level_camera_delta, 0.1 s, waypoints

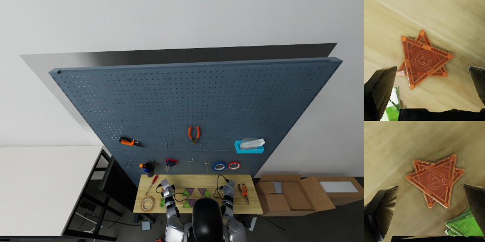R 319 1199 348, 25 92 30, 76 1 -65, 74. L -162 1202 360, -20 93 32, 88 2 48, 81. Camera 1237, -3 73 69, 100 4 0

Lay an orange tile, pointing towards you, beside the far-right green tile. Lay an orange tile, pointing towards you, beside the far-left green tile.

R507499507501505499501 L491497507502492500501
